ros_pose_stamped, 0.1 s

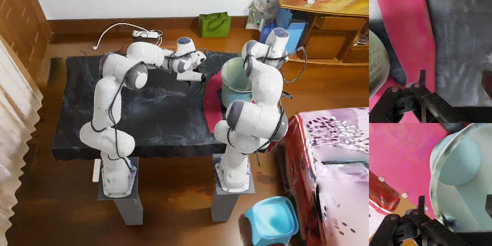R 356 -446 331, 12 5 -99, 69 72 12, 75. L 468 -137 147, -4 -23 -97, 25 94 -23, 70. Camera -720 10 1599, 54 -4 -84, -5 -100 1
right_pose: {position: {x: 0.3560, y: -0.4464, z: 0.3309}, orientation: {x: 0.374, y: 0.925, z: 0.047, w: 0.048}}
right_gripper: {position: 0.0753}
left_pose: {position: {x: 0.4677, y: -0.1367, z: 0.1466}, orientation: {x: -0.128, y: -0.985, z: 0.116, w: 0.007}}
left_gripper: {position: 0.0701}

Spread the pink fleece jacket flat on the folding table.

right_pose: {position: {x: 0.3582, y: -0.4494, z: 0.3275}, orientation: {x: 0.404, y: 0.913, z: 0.050, w: 0.031}}
right_gripper: {position: 0.0754}
left_pose: {position: {x: 0.4790, y: -0.1703, z: 0.1257}, orientation: {x: -0.130, y: -0.985, z: 0.112, w: 0.015}}
left_gripper: {position: 0.0704}
